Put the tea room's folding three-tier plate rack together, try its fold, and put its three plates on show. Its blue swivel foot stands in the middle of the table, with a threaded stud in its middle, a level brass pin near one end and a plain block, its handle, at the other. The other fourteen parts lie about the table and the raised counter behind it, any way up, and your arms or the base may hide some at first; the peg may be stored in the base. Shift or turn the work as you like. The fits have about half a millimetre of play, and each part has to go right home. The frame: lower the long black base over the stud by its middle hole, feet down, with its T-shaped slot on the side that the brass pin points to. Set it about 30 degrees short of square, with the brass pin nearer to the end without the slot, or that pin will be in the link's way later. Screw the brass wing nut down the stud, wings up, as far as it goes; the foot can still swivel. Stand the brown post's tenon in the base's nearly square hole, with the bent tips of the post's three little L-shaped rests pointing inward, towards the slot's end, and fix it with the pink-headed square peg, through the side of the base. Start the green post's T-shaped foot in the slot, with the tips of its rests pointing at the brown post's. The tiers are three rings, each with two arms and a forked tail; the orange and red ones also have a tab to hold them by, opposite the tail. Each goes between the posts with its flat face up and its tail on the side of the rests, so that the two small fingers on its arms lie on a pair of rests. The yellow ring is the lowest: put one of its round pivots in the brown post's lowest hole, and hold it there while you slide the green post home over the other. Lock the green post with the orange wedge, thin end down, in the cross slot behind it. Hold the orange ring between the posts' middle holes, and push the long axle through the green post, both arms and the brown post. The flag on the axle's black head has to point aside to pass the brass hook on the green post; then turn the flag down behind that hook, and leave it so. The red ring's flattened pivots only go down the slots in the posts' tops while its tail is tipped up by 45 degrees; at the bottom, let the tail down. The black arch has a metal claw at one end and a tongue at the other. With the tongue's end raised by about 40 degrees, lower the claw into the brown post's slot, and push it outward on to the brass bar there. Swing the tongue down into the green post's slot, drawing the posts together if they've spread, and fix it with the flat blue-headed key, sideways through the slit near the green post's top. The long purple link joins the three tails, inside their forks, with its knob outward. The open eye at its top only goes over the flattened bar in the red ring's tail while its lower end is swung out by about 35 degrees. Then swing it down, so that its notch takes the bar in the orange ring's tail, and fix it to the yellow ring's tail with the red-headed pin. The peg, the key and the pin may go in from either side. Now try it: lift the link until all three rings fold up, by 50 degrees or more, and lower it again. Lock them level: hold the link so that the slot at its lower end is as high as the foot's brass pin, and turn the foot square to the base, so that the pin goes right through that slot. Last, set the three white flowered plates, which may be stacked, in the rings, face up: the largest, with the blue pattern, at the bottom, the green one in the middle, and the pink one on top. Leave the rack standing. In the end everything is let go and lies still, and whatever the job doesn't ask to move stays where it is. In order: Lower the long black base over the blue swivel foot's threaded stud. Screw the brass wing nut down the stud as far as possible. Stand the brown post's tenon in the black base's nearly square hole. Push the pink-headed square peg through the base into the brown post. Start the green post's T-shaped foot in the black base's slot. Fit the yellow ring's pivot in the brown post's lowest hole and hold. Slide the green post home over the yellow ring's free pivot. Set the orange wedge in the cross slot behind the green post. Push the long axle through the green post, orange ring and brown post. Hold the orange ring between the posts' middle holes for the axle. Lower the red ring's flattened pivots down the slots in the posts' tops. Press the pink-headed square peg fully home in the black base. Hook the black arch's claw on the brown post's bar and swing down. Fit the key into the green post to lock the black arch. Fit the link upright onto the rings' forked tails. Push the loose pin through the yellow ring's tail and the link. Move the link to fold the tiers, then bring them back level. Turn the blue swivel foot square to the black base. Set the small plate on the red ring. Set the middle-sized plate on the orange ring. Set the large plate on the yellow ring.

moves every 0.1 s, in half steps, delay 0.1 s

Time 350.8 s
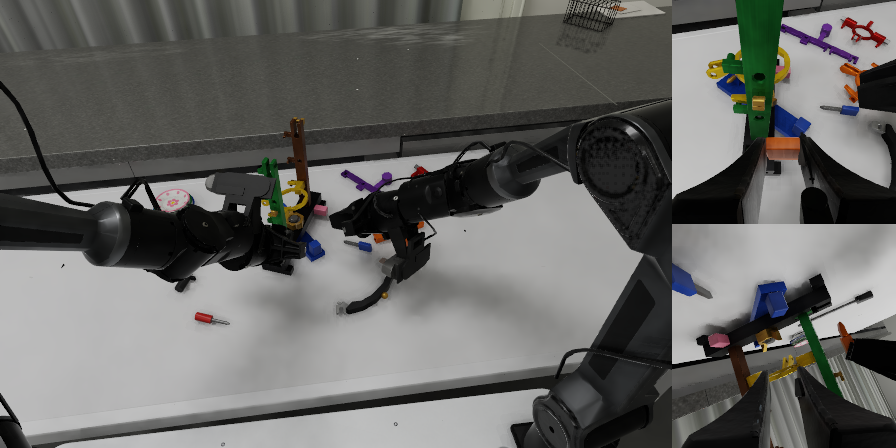C544 R498625381424551541440469426016 L477626373530562572595491469025

R471448528501492542500 L480510533508498515490
R475446525503492542500 L487510522507502511490
R479442523505494540500 L492508515509502507490
R481436523505496540500 L494506513511504507490
R481432523505498540500 L491504511511504507490
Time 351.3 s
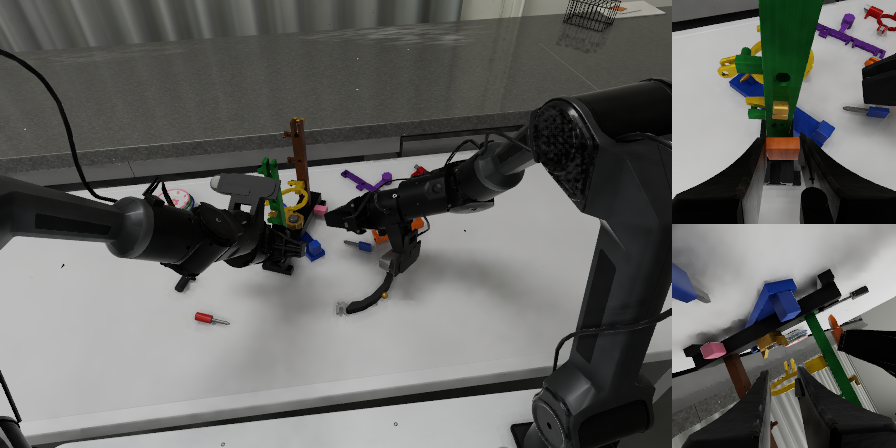C544 R495629386416544532450462422016 L475631378525564573596495472025

R480432521505498540500 L491506509509504507490
R480430521505498540500 L491508507509504509490
R482428518507500537500 L489506507509504509490
R486424514506502533500 L487500508509504507490
R487422512506504531500 L489494507509504507490
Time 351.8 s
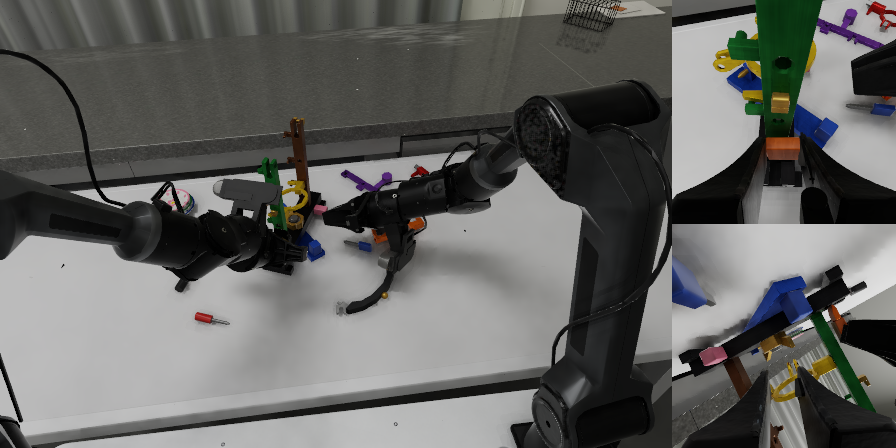C544 R494631388413540529455459421016 L475633378525564573596495472025

R487418510506504531500 L489492507509504507490
R487420508506504531500 L489492507509504507490
R487420508506504531500 L489492507509504507490
R487420508506504531500 L491492507509502505490
R489428507506504528500 L495492505506500503490
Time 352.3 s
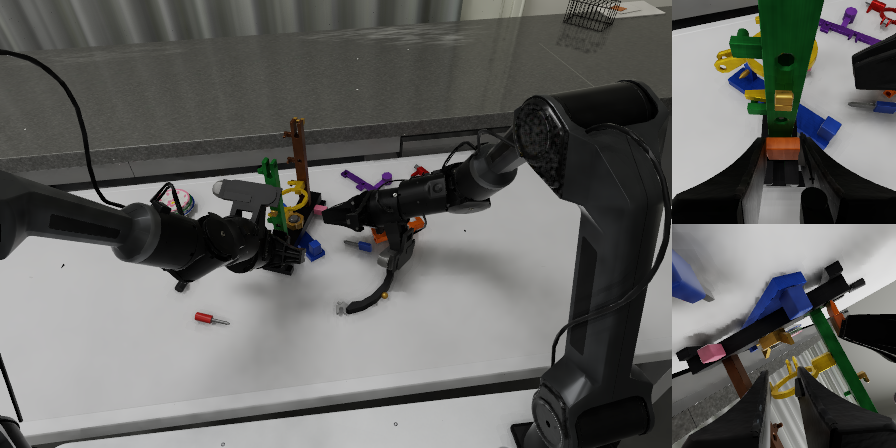C544 R494630389412538529456458421016 L474633378525563573595498470025

R491440505505504524500 L499494504
R492456503502504516500 L500496502
R496474501501502510500 L500496502
R498490498
hold
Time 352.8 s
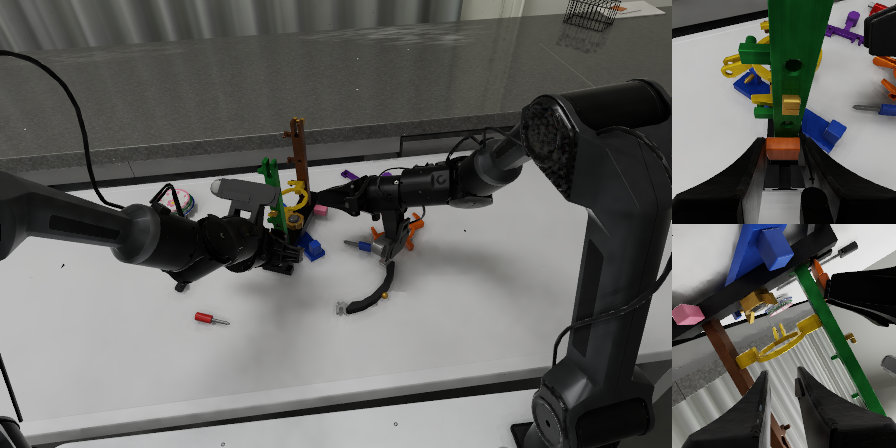C544 R492622390409527532459455421016 L474633379524562575596499470025

R499502496
R500504498
R500504498
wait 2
L502500498
L503500496
L503500496
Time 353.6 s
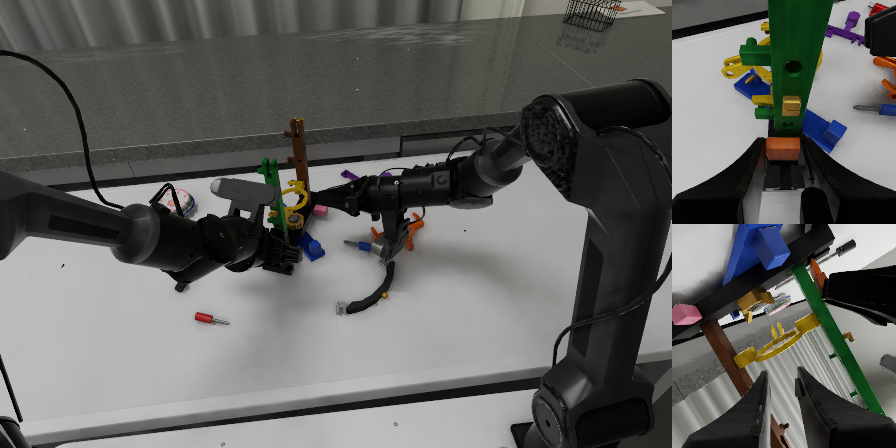C544 R492621390409527532459455421016 L473633379523562575596500471025

L505500493
L505500493
L505502493
L503502494
L503502496
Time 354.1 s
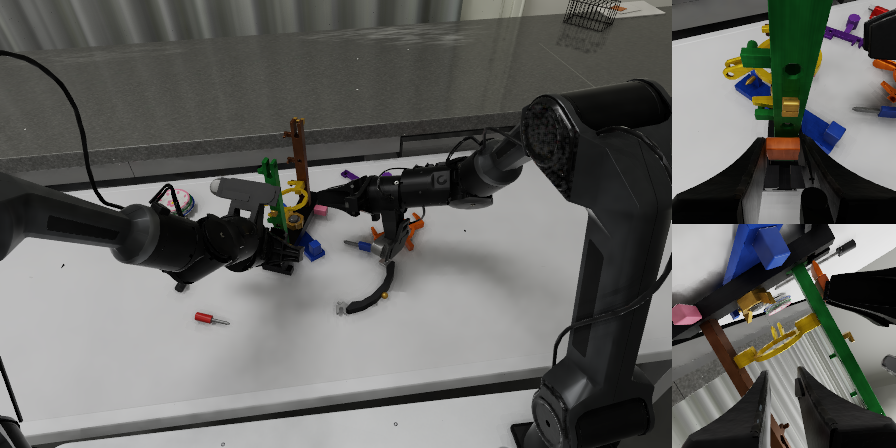C544 R492621390409527532459455421016 L474632379523562575596499471025

L503504496
L503504496
L501504496
L502502498
hold
hold
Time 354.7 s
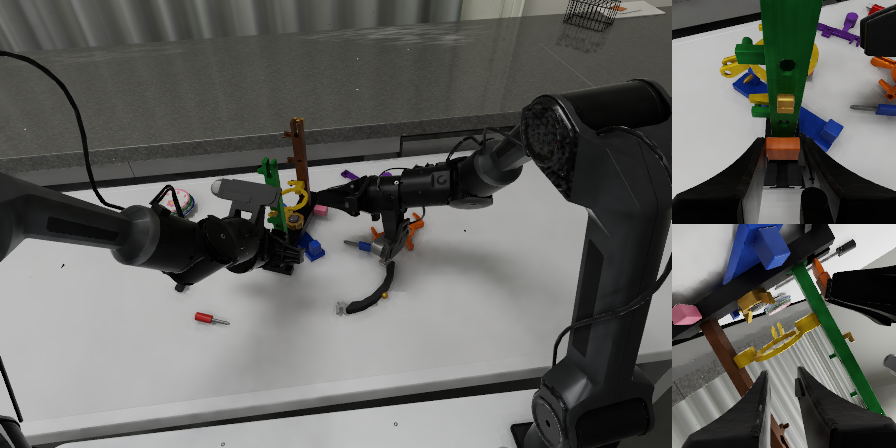C544 R492621390409527532459455421016 L474632378523562575596499471025

hold
L500502500
L498502500
L498504500
L498506500
L498506502
L498508502
L498510502
L496512502
L496514502
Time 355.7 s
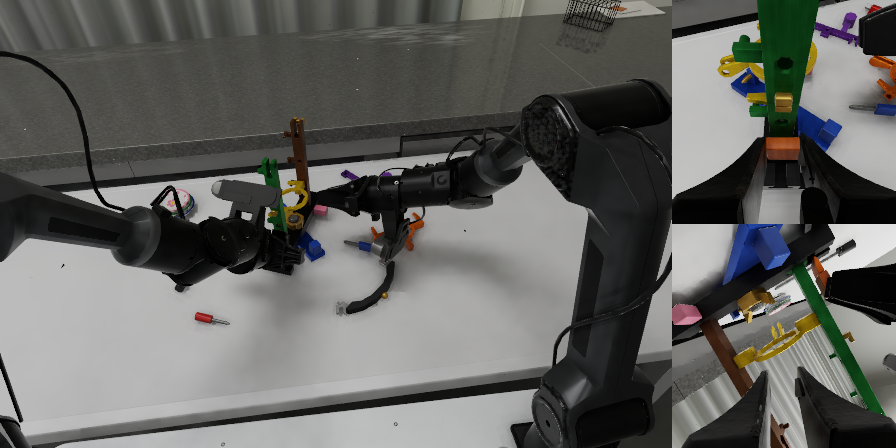C544 R492621390409527532459455421016 L474633378524561575596499470025

L496516502
L496514502
L494512503
L494512501
L494512499
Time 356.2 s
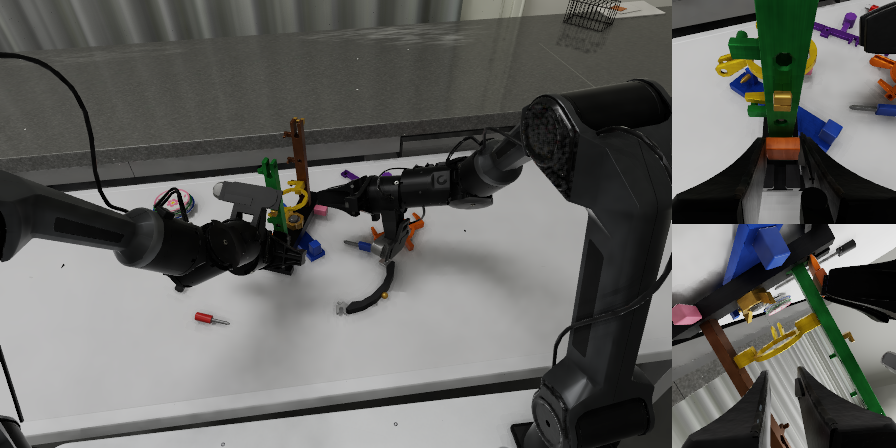C544 R492621390409527532459455421016 L475633378524561576595499470025

L494512499
L494512499
L494510499
L496510499
L498510496
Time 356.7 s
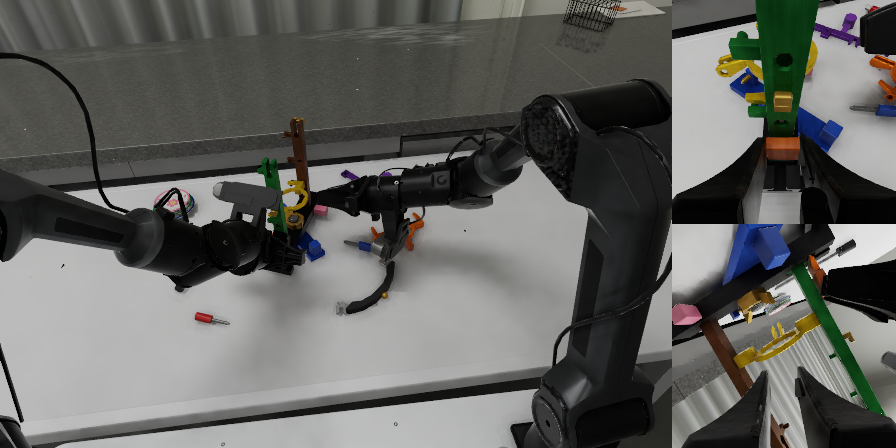C544 R492621390409527532459455421016 L475633379524560576596499470025

L498510496
L498510496
L498510496
L498508496
L498508496
L498508496
L498508496
L498508496
L498508496
L500506498
L498506498
L498506498
L500506498
L500506498
L500506498
L499502496
L499498496
L499492496
L499488496
L506478499
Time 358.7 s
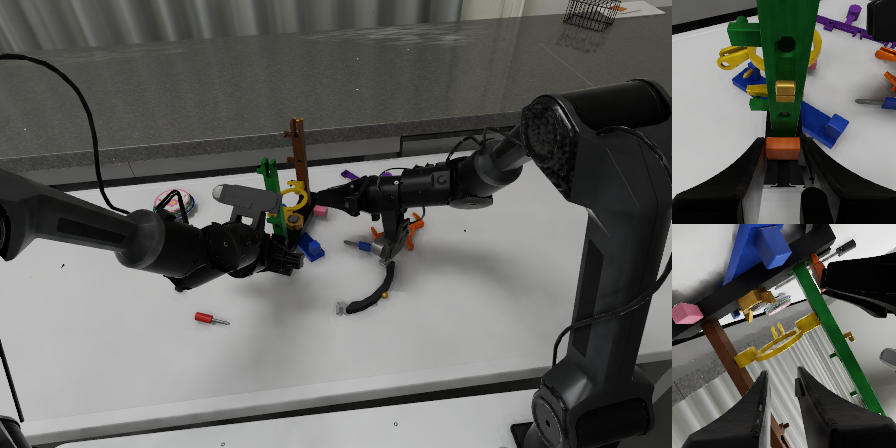C544 R492621390409527532459455421016 L473635378523562575595501470025

L508476501
L510474503503500494490
L511474505503500494490
L511472505503500494490
L511472505505500493490
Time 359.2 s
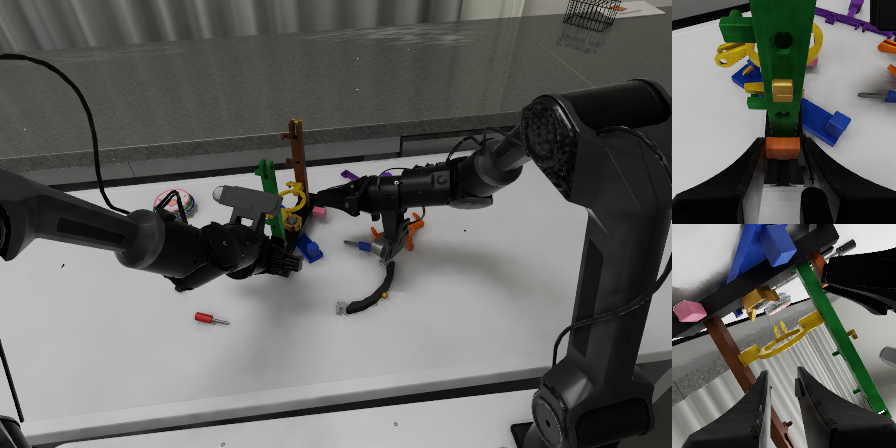C544 R492621390409527532459455421016 L473636377522564574595502470025

L511474505505500493490
L509476507505500493490
L507480507505500495490
L507484507
L507488505
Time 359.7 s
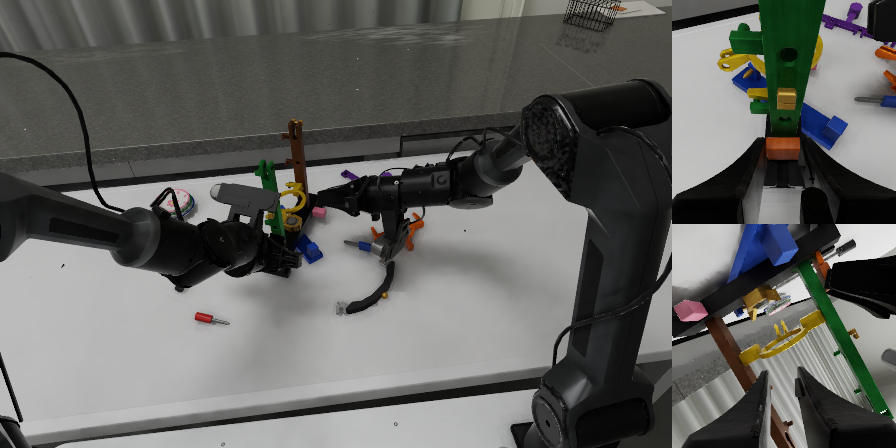C544 R492621390409527532459455421016 L473634377523563574596500471025

L505490505
L505490505
L505492505
L502494504
hold
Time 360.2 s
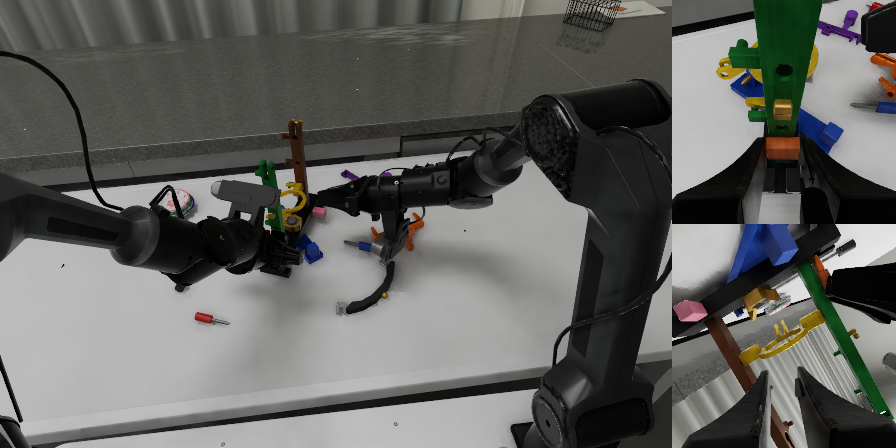C544 R492621390409527532459455421016 L474633378524562575595499470025

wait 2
L496500499
L496498497
L494500497
L491500495
L491502495
L491504495
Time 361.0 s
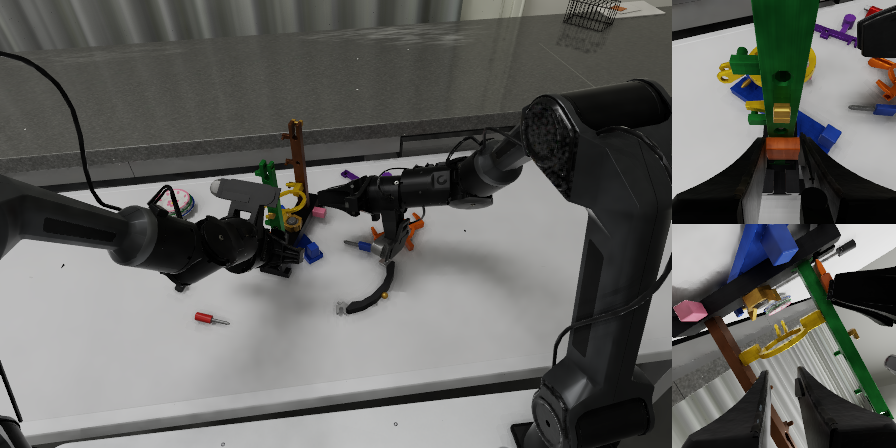C544 R492621390409527532459455421016 L474632378524561575595499470025

L491506495
L491506495
L493506495
L494506497
L494506497
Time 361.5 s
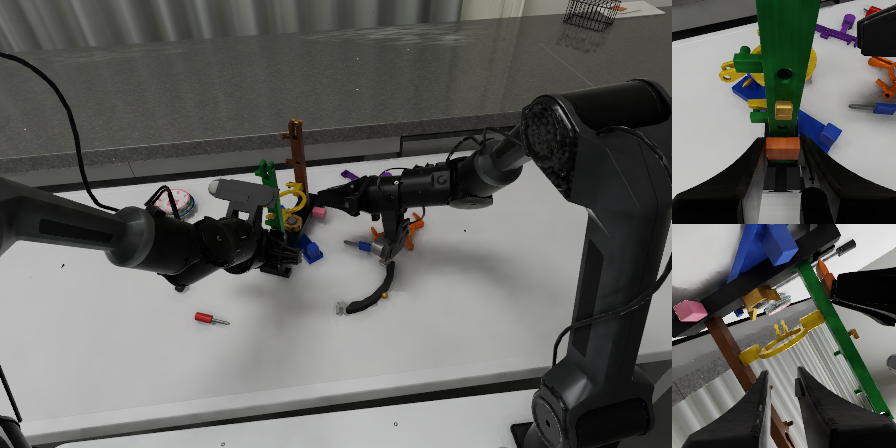C544 R492621390409527532459455421016 L474632377524561575595499470025

L496504499
L496502501
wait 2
L500502500
L500504498
L500506498
L500508498
L500506502
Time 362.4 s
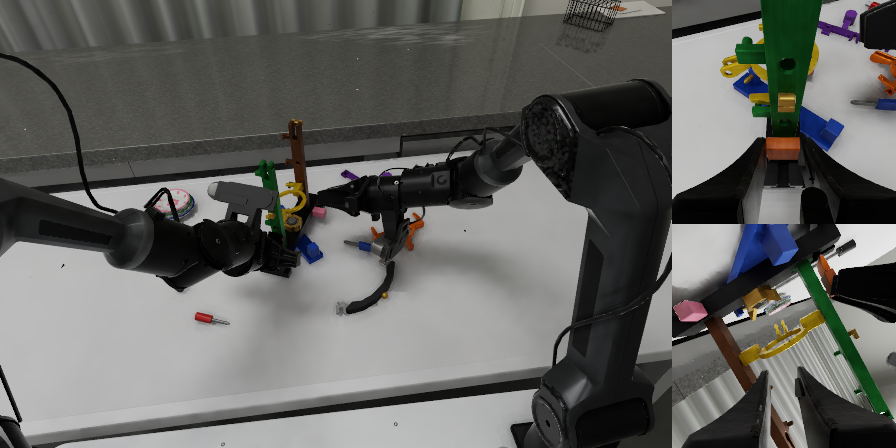C544 R492621390409527532459455421016 L473632377524562575595500470025

L500506502
L498508502
L499508504
L496510502
L496510501
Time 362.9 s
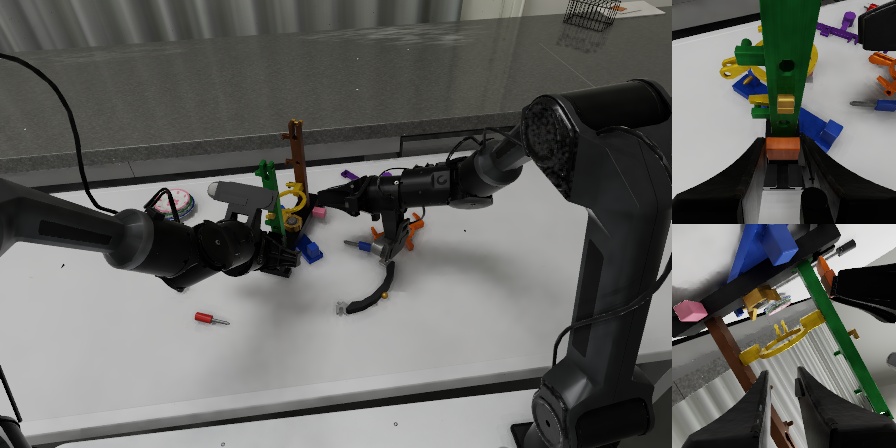C544 R492621390409527532459455421016 L473632377524561575595500469025

L500510498
L501510496
L501510496
L500510498
L502510500
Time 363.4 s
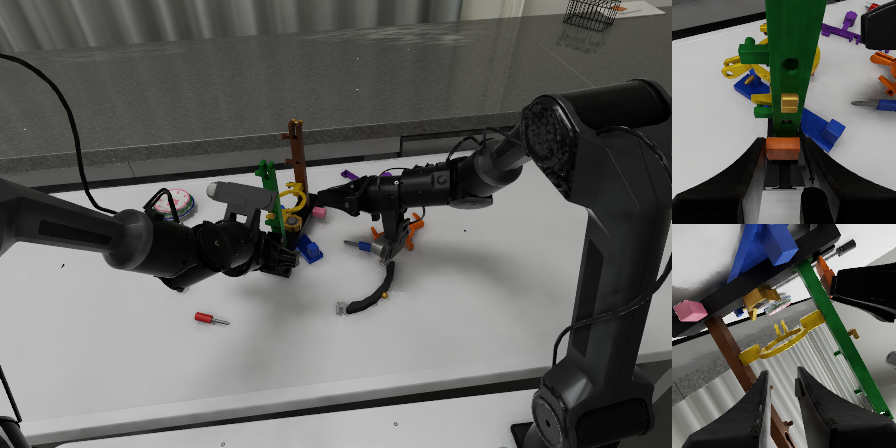C544 R492621390409527532459455421016 L473632377524561576595500469025

L502510502
L500510502
L500510502
L500512502
L502514500
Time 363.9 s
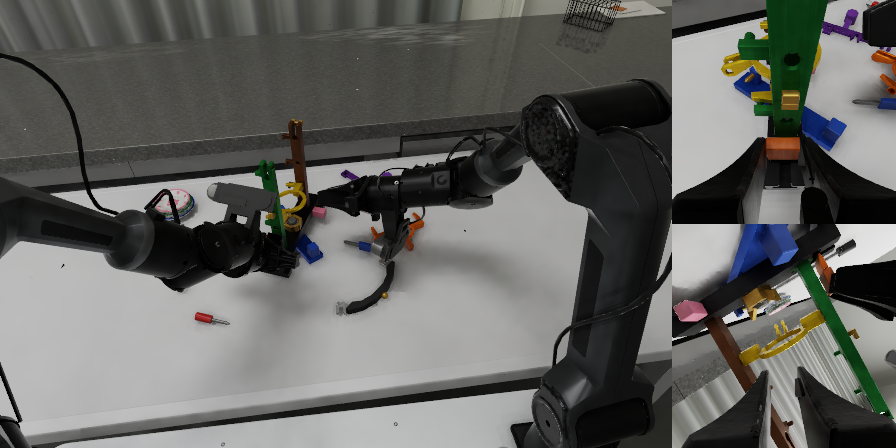C544 R492621390409527532459455421016 L473633377524561575595500470025

L502512500
L500510500
L500510500
L500510500
L500510498
